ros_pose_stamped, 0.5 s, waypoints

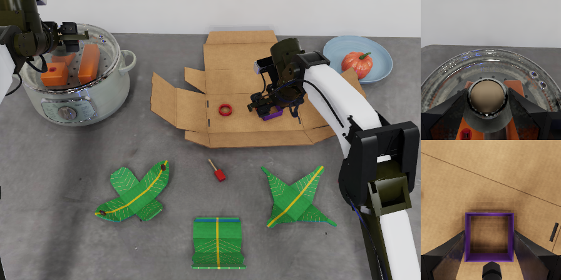R 571 -156 18, 35 15 -92, 39 -92 0, 53. L 627 335 192, 80 4 -60, 5 -100 -1, 46. Camera 1 9 689, 57 -1 -82, -1 -100 1
right_pose: {position: {x: 0.5713, y: -0.1564, z: 0.0175}, orientation: {x: -0.962, y: -0.194, z: -0.190, w: 0.038}}
right_gripper: {position: 0.0531}
left_pose: {position: {x: 0.6273, y: 0.3353, z: 0.1918}, orientation: {x: -0.894, y: -0.020, z: -0.448, w: 0.015}}
left_gripper: {position: 0.0455}

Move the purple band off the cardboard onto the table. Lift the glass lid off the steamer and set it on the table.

right_pose: {position: {x: 0.5490, y: -0.1646, z: 0.0609}, orientation: {x: -0.962, y: -0.194, z: -0.190, w: 0.038}}
right_gripper: {position: 0.0119}
left_pose: {position: {x: 0.6265, y: 0.3359, z: 0.2181}, orientation: {x: -0.899, y: -0.021, z: -0.438, w: 0.012}}
left_gripper: {position: 0.0000}
